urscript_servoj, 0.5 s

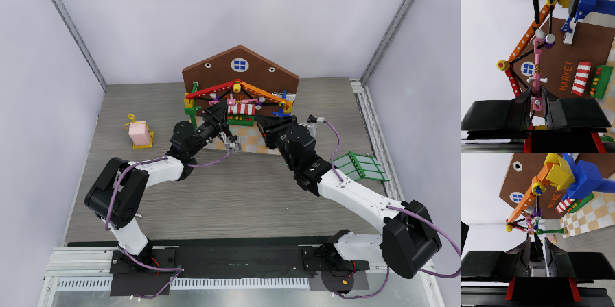R joints 36 71 44 17 19 85, 359 -75 259, 94 28 -18, -13 -18 -98, 30. L joints -31 99 48 59 18 81, 429 32 257, 66 -74 14, 0 -19 -98, 20. Camera -162 7 966, 50 1 -87, -1 -100 -2
servoj([0.6197, 1.2442, 0.7712, 0.3005, 0.3311, 1.4870]) # right
rq_move(166) # right
servoj([-0.5464, 1.7268, 0.8438, 1.0335, 0.3098, 1.4110]) # left
rq_move(196) # left

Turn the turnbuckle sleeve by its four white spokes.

servoj([-0.5535, 1.7310, 0.8569, 1.0143, 0.3018, 1.4104]) # left
rq_move(255) # left
